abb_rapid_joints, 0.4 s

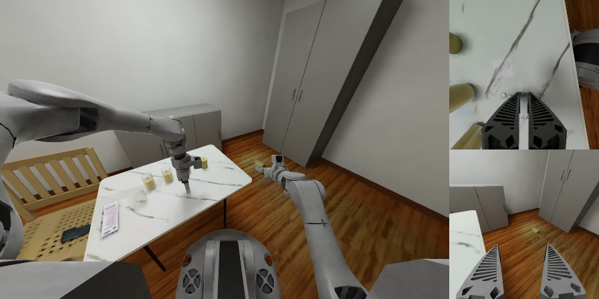R joints -76 -1 0 -123 0 -58 0, 487 -243 72, 86 -2 -51, -1 -100 2, 119. L joints -29 42 122 -94 -55 57 -35, 361 230 16, 0 0 -100, -94 -34 0, 20. Base. Camera -117 24 601, 84 0 -55, 0 -100 0
T_ROB_R: MoveAbsJ [-76.2,-0.9,0.5,-123.4,-0.5,-58.0,0.0], vmax, fine, tool0;
T_ROB_R: g_MoveTo 119.0;
T_ROB_L: MoveAbsJ [-28.7,41.6,122.2,-94.2,-55.1,56.9,-35.2], vmax, fine, tool0;
T_ROB_L: g_MoveTo 20.5;
Set_base [0.0,0.0,0.0];

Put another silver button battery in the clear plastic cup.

T_ROB_R: g_MoveTo 118.9;
T_ROB_L: MoveAbsJ [-28.4,41.3,122.2,-93.7,-55.2,56.9,-35.1], vmax, fine, tool0;
T_ROB_L: g_MoveTo 0.0;
Set_base [-0.1,0.1,0.0];
